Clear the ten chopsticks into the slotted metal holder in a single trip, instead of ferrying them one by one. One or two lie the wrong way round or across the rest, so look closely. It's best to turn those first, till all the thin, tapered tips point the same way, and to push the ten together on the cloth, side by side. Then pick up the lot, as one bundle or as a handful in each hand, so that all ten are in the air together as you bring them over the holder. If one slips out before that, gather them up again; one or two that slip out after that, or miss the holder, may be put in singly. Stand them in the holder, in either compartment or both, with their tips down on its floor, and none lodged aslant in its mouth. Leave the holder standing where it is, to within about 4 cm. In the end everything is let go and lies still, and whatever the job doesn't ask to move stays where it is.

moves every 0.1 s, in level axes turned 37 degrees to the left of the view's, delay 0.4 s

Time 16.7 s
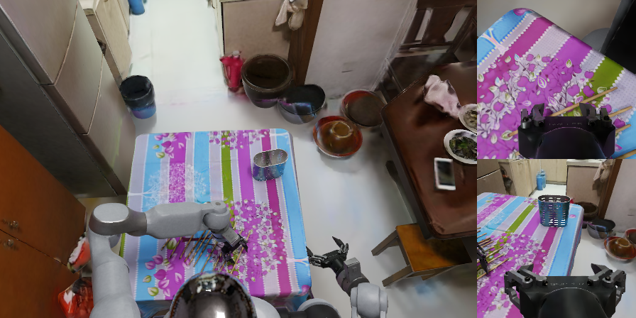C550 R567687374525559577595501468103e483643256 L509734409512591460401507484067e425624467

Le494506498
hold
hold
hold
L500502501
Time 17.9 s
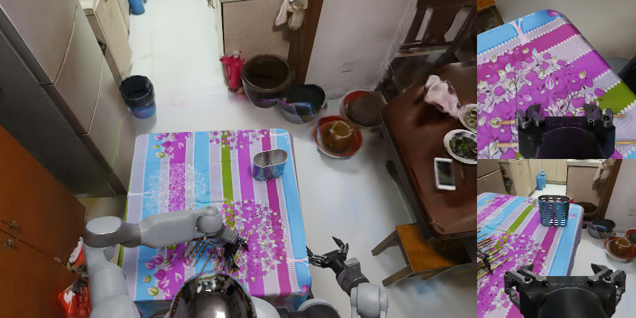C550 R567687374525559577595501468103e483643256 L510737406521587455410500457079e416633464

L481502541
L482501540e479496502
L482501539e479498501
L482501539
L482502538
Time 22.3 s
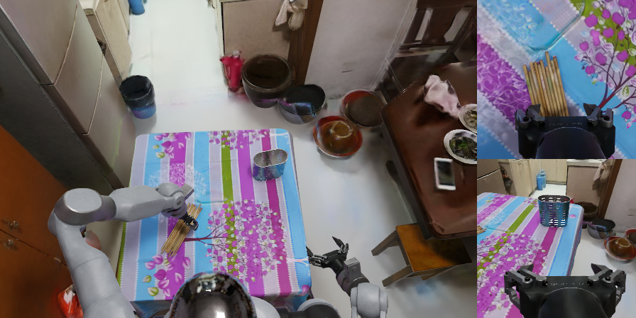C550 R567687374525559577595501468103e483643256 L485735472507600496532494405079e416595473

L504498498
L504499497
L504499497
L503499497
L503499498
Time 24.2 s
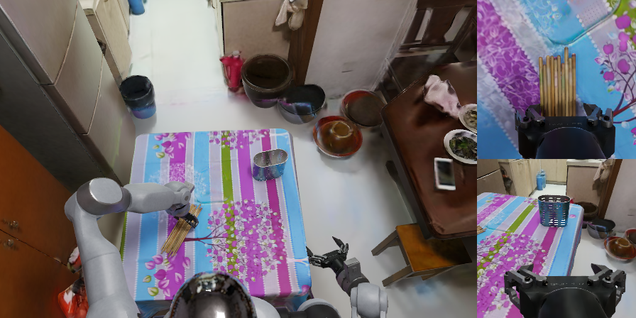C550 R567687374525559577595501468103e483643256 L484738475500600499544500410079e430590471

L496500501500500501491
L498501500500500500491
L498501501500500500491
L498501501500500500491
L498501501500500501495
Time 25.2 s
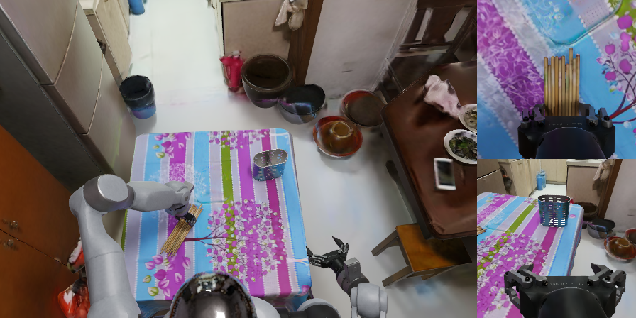C550 R567687374525559577595501468103e483643256 L484737475500600500543500410062e434586469

L500484501e506481495
L501495500
L499500498
hold
hold
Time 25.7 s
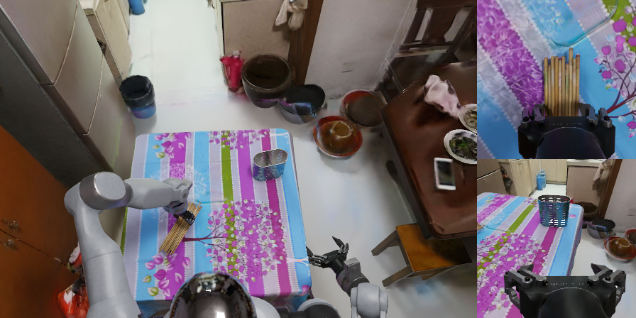C550 R567687374525559577595501468103e483643256 L484731476500600500544500410062e433580469

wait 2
L506494500501500498500
L512487500502500495500
L526473500505500490500
L536463499506501486500e487473497
L544456495506501483500
L543454496507501483500
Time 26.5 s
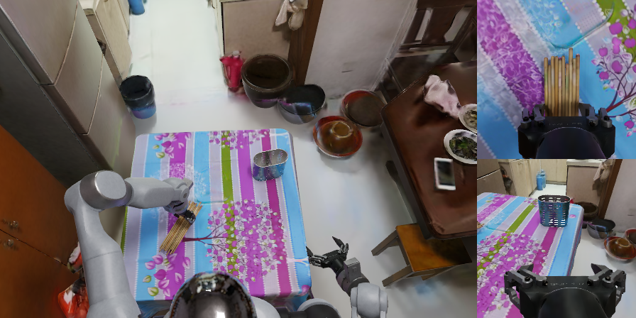C550 R567687374525559577595501468103e483643256 L485729475502600501543500410062e433577468

L543454496507502483500
L544453496507502482500e476491502
L544453497508501482500e476497503
L545453495507501482500
L545453494507501482500
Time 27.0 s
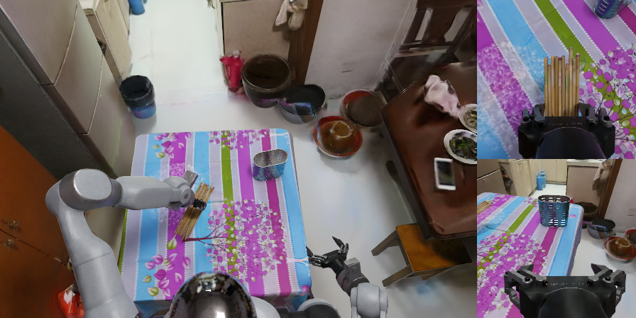C550 R567687374525559577595501468103e483643256 L505709476529595513543500410062e426566467

L544453498508501482500
L546455497508501482500e495509504
L547456498507501482500e499514505
L548464496507501482500
L549469499508501481500
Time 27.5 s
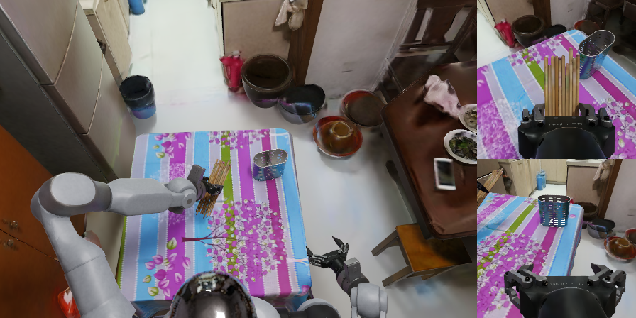C550 R567687374525559577595501468103e483643256 L529685475558577525541499409062e419564467

L549478498508501480500e522531505
L546483502508500480500e524538505
L547488500508500481500
L549488501508500481500
L547490502508500481500e526554497
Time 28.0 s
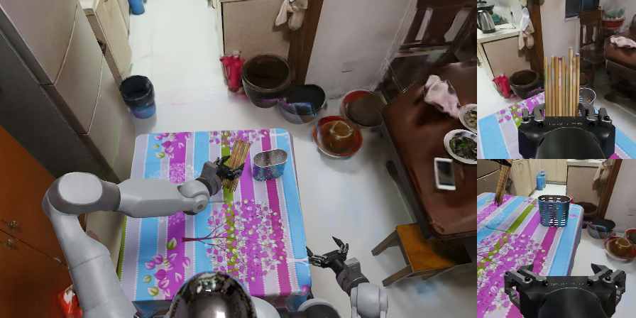C550 R567687374525559577595501468103e483643256 L554664473581548533538499407062e424571468

L543492506508499482500e519562495
L529496509504498488500
L520495507503499492500
L510494506502499495500e500520498
L503500503e495515501
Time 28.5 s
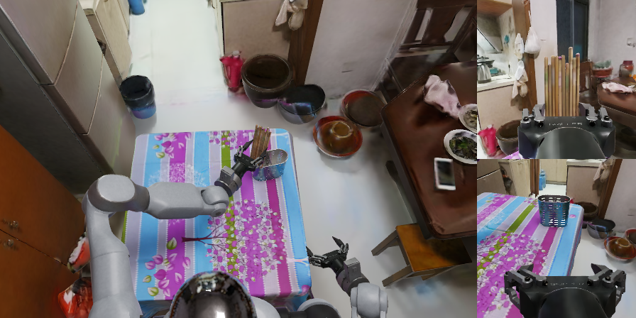C550 R567687374525559577595501468103e483643256 L579658471593511535535500406062e438591468

L499500505
L499499504
L499499503
L499499503
L500500502
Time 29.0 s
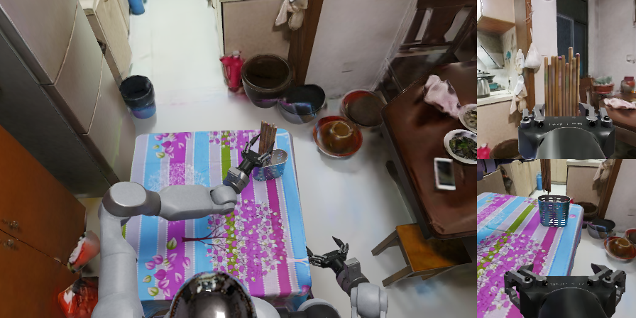C550 R567687374525559577595501468103e483643256 L586657472593501536536500407062e442604466

hold
hold
hold
hold
L500503499
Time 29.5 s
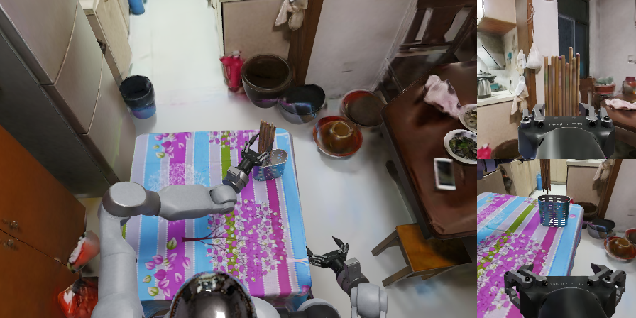C550 R567687374525559577595501468103e483643256 L586656473593501536536500407062e442605466

L500506499
L500515499e492526499
L500522500e490536497
L498534503
L499536504
L500544501e496544486
L500549501e493552482
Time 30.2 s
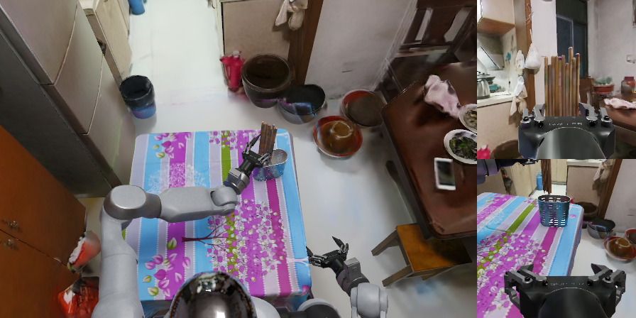C550 R567687374525559577595501468103e483643256 L587660472593500536536501407062e441611465

L498553505
L499549506
L500535504e498534480
L498525504e493530483
L498514506
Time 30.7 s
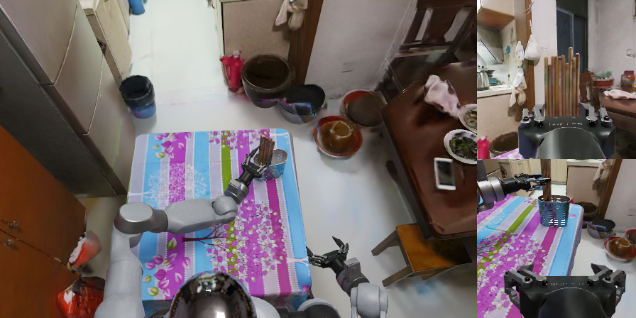C550 R567687374525559577595501468103e483643256 L586682471593501536536500407062e439631459

L500509503
L501503499
Le497506497
Le496505498
hold
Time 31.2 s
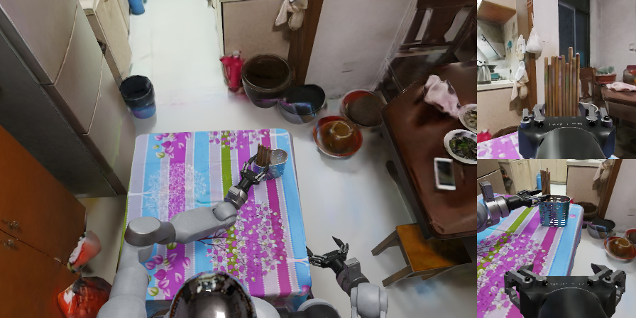C550 R567687374525559577595501468103e483643256 L586696473593501537537500407062e439644451

hold
hold
hold
L499500500501500501526
L498500500501500501526
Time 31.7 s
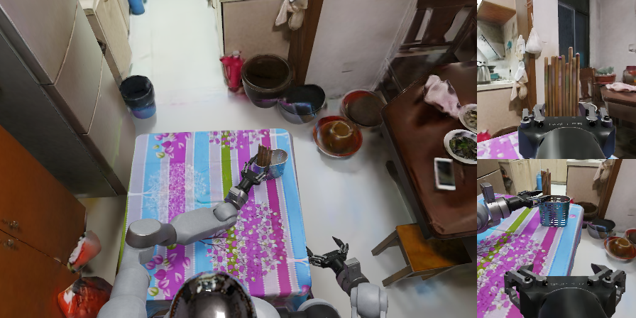C550 R567687374525559577595501468103e483643256 L586696472593500536536500407062e439645450

L493498498500500500519
L489497495500500499506e483508501
L473494488e466509506
L459492482
L457490478499501500506
L462488473499502500506
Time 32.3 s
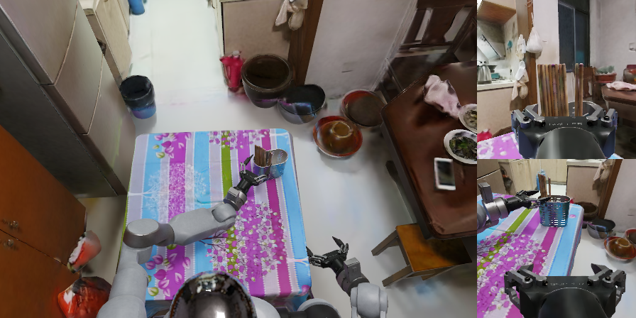C550 R567687374525559577595501468103e483643256 L584696472593500536536501407087e436645451

L473491479499501500505e466506500
L482494485e474510495
L492496492
L498498498
L501498498
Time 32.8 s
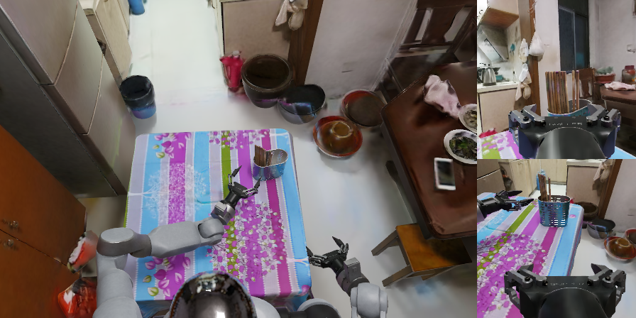C550 R567687374525559577595501468103e483643256 L565692466593501537537502407093e418645456

L501499498
hold
hold
hold
hold
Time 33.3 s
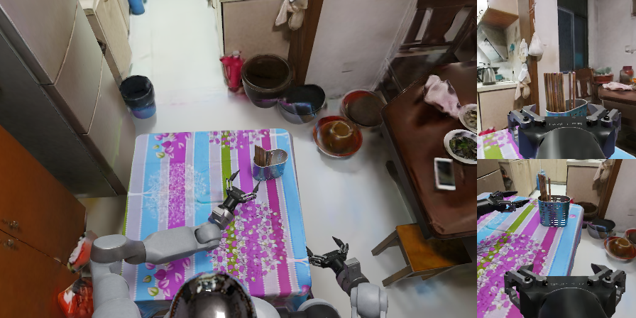C550 R567687374525559577595501468103e483643256 L562691463593501537537501407094e412648455

hold
hold
hold
hold
hold
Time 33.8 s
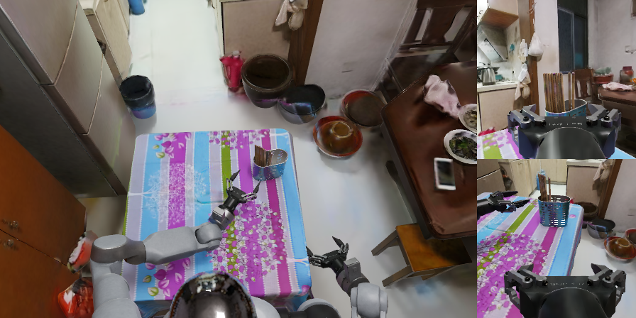C550 R567687374525559577595501468103e483643256 L562691463593501537537501407094e412648455

hold
hold
hold
hold
hold
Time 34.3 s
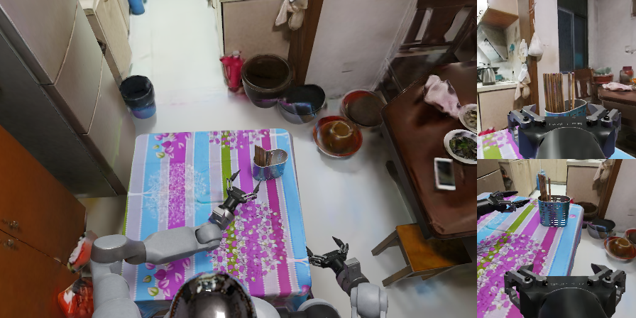C550 R567687374525559577595501468103e483643256 L562691463593501537537501407094e412648455

done
